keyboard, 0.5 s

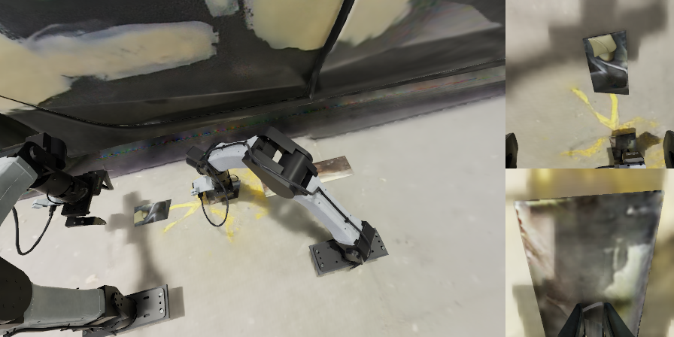R -105 806 318, 1 100 0, -27 0 96, 14. L -408 616 201, 14 99 0, -7 1 100, 98. Camera 822, 0 89 45, 100 0 0

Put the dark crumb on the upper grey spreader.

R> s1 x4
